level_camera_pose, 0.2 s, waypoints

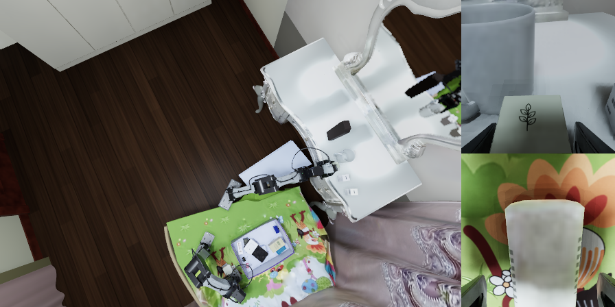R 5 1541 -526, 5 99 -9, -86 0 -51, 81. L 640 1364 168, 95 17 26, 27 1 -96, 54. Camera 1585, 0 98 18, 100 0 0
R501885118505599491414500449081 L660841292595517526527501404054

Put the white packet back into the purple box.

R501892119503600494414499449080 L660841292595517526527501404055
